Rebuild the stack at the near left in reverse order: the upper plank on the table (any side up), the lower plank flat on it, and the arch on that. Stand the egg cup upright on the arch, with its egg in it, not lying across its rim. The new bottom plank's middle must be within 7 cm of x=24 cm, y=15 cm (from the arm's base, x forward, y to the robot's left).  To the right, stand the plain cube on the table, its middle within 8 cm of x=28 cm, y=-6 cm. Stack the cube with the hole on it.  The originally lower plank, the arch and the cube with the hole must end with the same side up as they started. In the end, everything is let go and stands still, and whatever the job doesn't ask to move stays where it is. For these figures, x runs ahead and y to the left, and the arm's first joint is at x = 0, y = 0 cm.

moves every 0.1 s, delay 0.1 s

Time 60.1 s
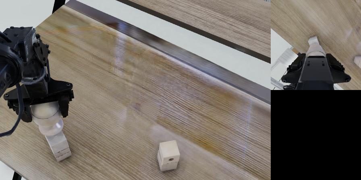C553 R464620328500600501402500479049

R499508501
R499507500
R500506500
R500504499499500500514
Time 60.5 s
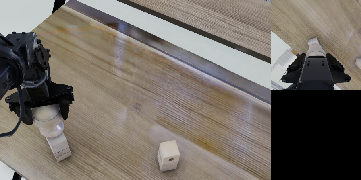C553 R463622328500600501402500479049

R500502500
R500502499
R500503498
R500503499
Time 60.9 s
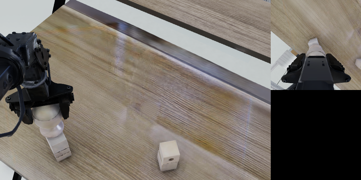C553 R463622328500600500402500479050

hold
R500498500
R500495502501500500500
R500492502
R500488502
R500477502
R500469503
R502463503504500500500
R504461499504500500500
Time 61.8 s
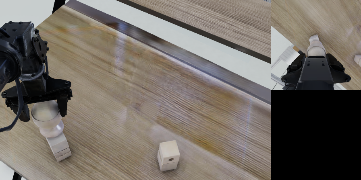C553 R463615326500600497402499479050

R504470497504500500500
R503480497504500500500
R503488498503500500500
R503490501503501500500
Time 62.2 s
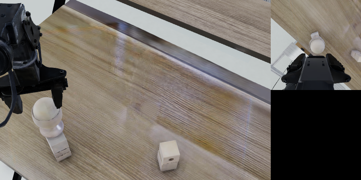C553 R463609324500600498402499478050

R502492502503501500500
R503493502
R503493502
R502493502
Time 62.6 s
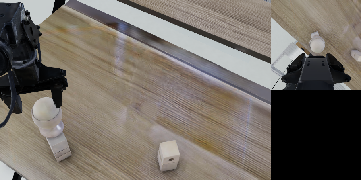C553 R464608325500600499402500478050

R502495501
R501497500
hold
hold
